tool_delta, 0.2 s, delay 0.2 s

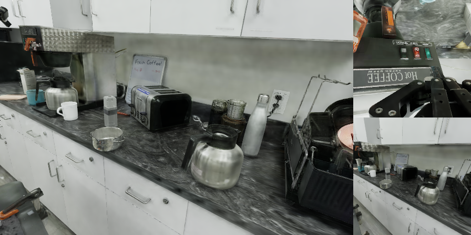R -781 -59 889, 1 69 73, -97 -16 16, 0. Camera 379, 3 35 94, 100 -9 0

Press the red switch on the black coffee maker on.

R513491503502503500499
